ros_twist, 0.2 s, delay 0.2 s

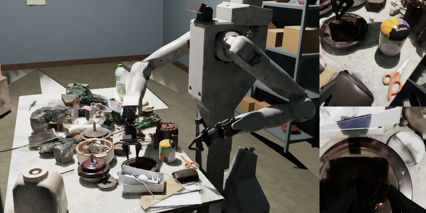R 565 197 78, 10 51 -86, 90 -41 -14, 43. L 287 321 163, 55 -61 -57, -74 -67 0, 89. Camera 967 1698 912, -32 -88 -34, -94 34 0

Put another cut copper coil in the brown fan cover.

right_twist: {linear: {x: 0.003, y: 0.008, z: 0.007}, angular: {x: -0.01, y: 0.01, z: 0.00}}
right_gripper: {position: 0.043}
left_twist: {linear: {x: 0.000, y: 0.000, z: 0.000}, angular: {x: 0.00, y: 0.00, z: 0.00}}
left_gripper: {position: 0.089}
